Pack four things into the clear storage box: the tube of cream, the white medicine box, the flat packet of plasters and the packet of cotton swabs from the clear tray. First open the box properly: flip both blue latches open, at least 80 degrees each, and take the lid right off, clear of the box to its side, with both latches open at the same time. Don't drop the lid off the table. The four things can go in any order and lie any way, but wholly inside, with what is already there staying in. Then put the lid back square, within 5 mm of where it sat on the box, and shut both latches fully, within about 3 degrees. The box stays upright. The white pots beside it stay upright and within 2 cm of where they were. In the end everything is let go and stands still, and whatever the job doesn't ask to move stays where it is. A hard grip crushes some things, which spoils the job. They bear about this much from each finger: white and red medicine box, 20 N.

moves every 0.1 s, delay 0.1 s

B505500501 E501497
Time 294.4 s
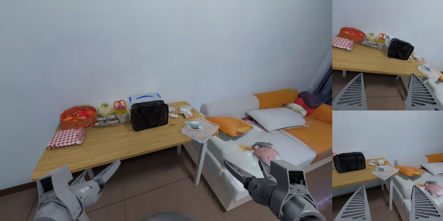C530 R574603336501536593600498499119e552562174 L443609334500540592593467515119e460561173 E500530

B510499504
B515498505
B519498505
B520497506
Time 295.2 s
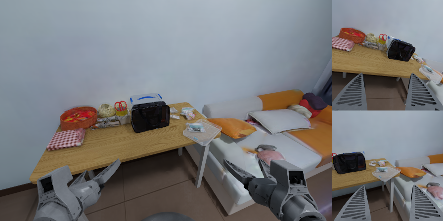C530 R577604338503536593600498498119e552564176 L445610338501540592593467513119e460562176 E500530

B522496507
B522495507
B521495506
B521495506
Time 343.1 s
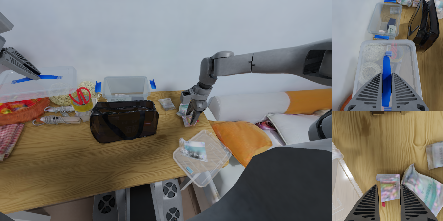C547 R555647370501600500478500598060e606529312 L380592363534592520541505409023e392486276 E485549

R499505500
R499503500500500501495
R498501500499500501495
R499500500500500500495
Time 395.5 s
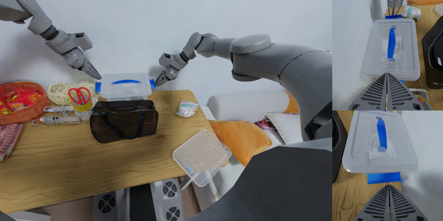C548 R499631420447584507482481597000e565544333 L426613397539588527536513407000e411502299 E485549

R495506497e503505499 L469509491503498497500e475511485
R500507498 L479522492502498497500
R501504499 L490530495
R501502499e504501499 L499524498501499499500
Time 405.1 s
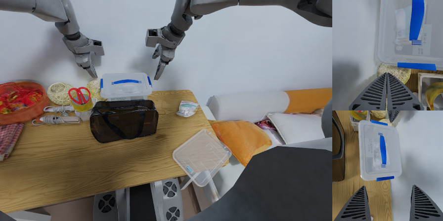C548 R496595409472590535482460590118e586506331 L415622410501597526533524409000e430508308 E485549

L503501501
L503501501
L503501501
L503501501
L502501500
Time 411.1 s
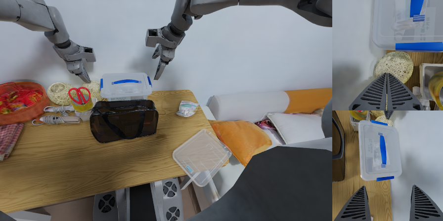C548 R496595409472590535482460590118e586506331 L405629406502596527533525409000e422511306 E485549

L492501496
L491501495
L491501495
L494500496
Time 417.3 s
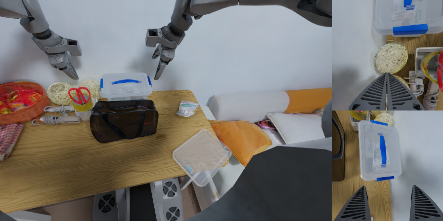C548 R496595409472590535482460590118e586506331 L395618399502596526532524408000e413501300 E485549

L527459495508499499540
L533457494509499498540
L534459494510499498540e476470466
L536460493510500498540e478476467
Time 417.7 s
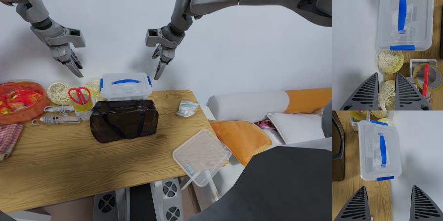C548 R496595409472590535482460590119e586506331 L410603396504593537533534412063e406485289 E485549

L534463491509499499540
L520475496505499499540
L504488500502500500527
L497496502501499500511
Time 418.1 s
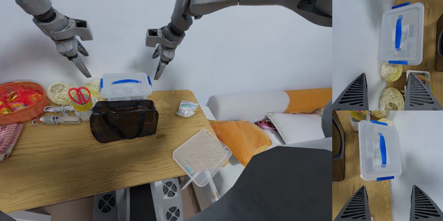C548 R496595409472590535482460590119e586506331 L419594394505590543533539414117e402479281 E485549

L498497502
L498497502
L498497502
L499498502
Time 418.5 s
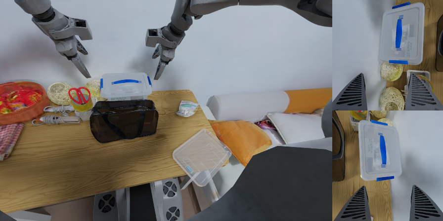C548 R496595409472590535482460590119e586506331 L418593394505590544533540415118e402479281 E485549

hold
hold
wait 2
L491512504497500502460
L482523508494500504460
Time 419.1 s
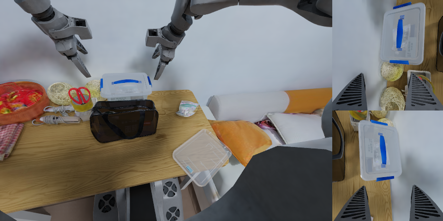C548 R496595409472590535482460590119e586506331 L417594394504590543534540415108e402479281 E485549

L481531509493501504460
L491521504496501502460
L490522504495501502468
L484527507493501504492
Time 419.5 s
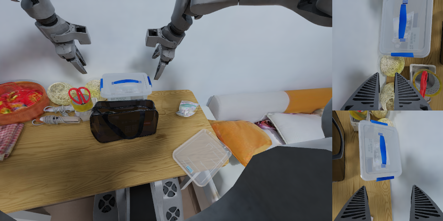C548 R496595409472590535482460590119e586506331 L410602398500593536533534412031e408485290 E485549

L481533508493501505500
L491522504495501502500e510520515
L491523503495501502500
L486530504494501503500
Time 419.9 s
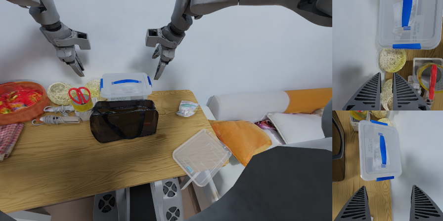C548 R496595409472590535482460590119e586506331 L404610400496595530532530410031e413493297 E485549

L487533505493501504500
L494522502495501503500
L500520501
L499520500
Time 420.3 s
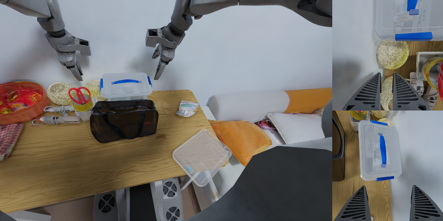C548 R496595409472590535482460590119e586506331 L399619402492597524531525408031e420503304 E485549

L499520499
L501512500
L502510500
L502510501
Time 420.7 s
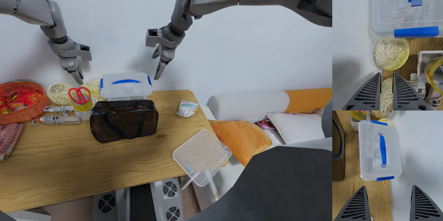C548 R496595409472590535482460590119e586506331 L398625402492597523531524408031e422507305 E485549

L501511500
L502509500
L502508500
L502507500
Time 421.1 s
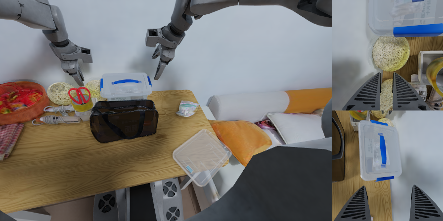C548 R496595409472590535482460590119e586506331 L398628402492597523531524408031e422510306 E485549

L502507500
L502507500
L501505500
L501503500
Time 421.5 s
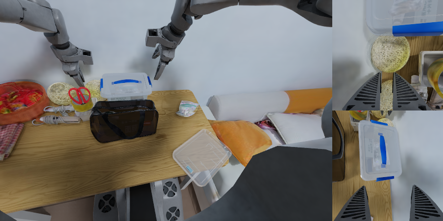C548 R496595409472590535482460590119e586506331 L398630402492597523531524408031e423511306 E485549

L502502501
L502502501
L502502500
hold
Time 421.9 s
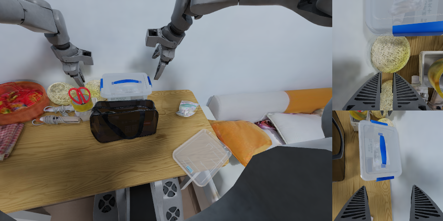C548 R496595409472590535482460590119e586506331 L398631402492597523530525408031e423511306 E485549

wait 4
L500502500
L500503500
L500504500
L500504500
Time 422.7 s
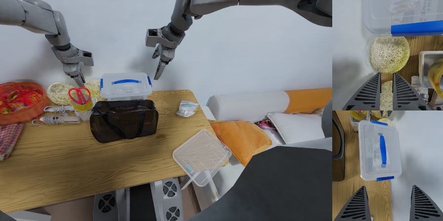C548 R496595409472590535482460590119e586506331 L399632402492597523530524408031e423512306 E485549

L500504501
L499504501
L500505501
L500504501
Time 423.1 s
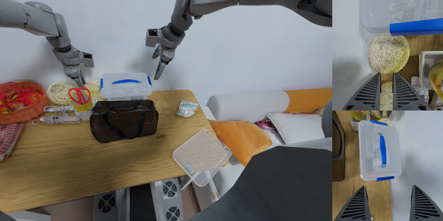C548 R496595409472590535482460590119e586506331 L399634402492597523530524408031e423514307 E485549

L500504501
L499504501
L500504501
L500504501
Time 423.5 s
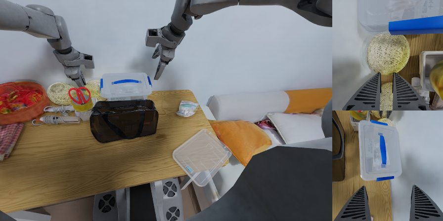C548 R496595409472590535482460590119e586506331 L399635402492597523530524408031e424515307 E485549

L500504501
L499505501
L500503501
hold
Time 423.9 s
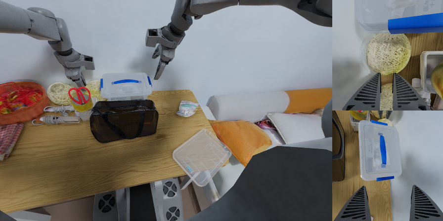C548 R496595409472590535482460590119e586506331 L399637402492597523530524408031e425516307 E485549

hold
hold
L499501501
L498503501
L498505500
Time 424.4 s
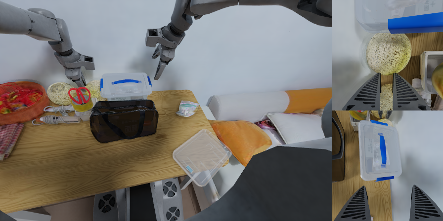C548 R496595409472590535482460590119e586506331 L398637402492597523530524408031e425517307 E485549

L499505499
L499505500
L499505500
L499506500
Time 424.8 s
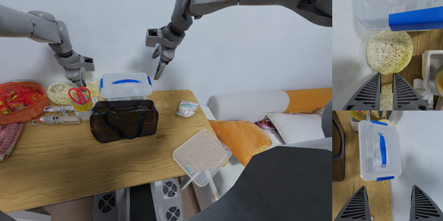C548 R496595409472590535482460590119e586506331 L398639403492597523530525408031e426519308 E485549

L499505500
L500506499
L500506499
L500504499
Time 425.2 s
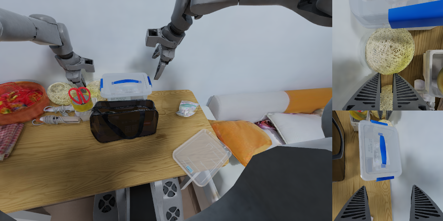C548 R496595409472590535482460590119e586506331 L397641403492597523530525408031e427522308 E485549

L500502499
hold
hold
hold
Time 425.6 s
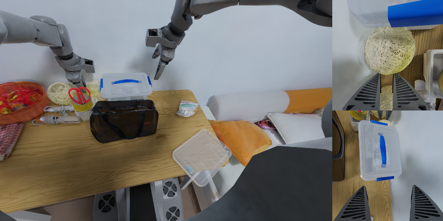C548 R496595409472590535482460590119e586506331 L397641403492597523530525408031e428522308 E485549

hold
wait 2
L500488500500500500468
L499475500500500500468
L500462503501499500488
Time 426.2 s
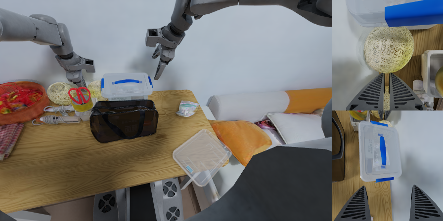C548 R496595409472590535482460590119e586506331 L398639402492597522529524407006e427520308 E485549

L503456504
L513464507501499498500
L520475510502499496500
L515487507501499497500
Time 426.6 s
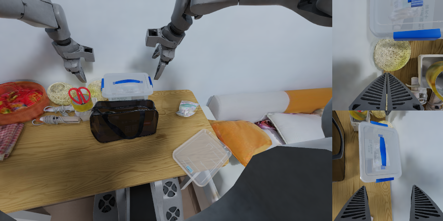C548 R496595409472590535482460590119e586506331 L404625405495597524530524408000e424509306 E485549

L513494506501499497500
L516498507501499496500e500503500
L516501506501500496500
L508505501
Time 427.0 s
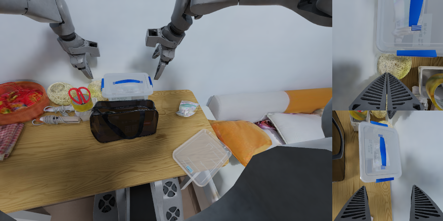C548 R496595409472590535482460590119e586506331 L411623408500597525531524408000e425509307 E485549

L504503501500499499500
L505502502
L506503502
L506503502500499499500
